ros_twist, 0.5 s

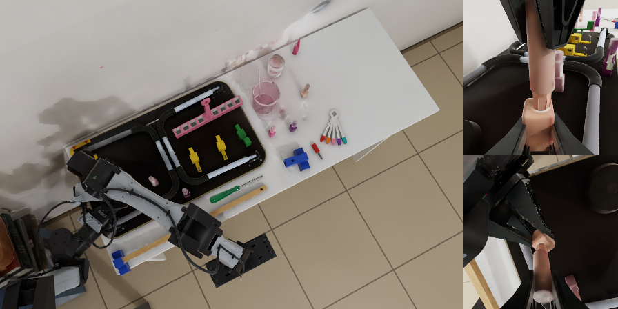R 314 -9 157, 1 21 -98, 96 -26 -5, 16. L 315 11 84, 43 -88 -19, -90 -42 -9, 19. Camera 15 -224 1249, 23 -12 -97, -45 -89 0

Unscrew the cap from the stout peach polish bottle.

right_twist: {linear: {x: -0.005, y: -0.019, z: 0.073}, angular: {x: 0.00, y: 0.01, z: 0.00}}
right_gripper: {position: 0.009}
left_twist: {linear: {x: 0.001, y: -0.001, z: 0.001}, angular: {x: 0.00, y: 0.00, z: 0.00}}
left_gripper: {position: 0.010}
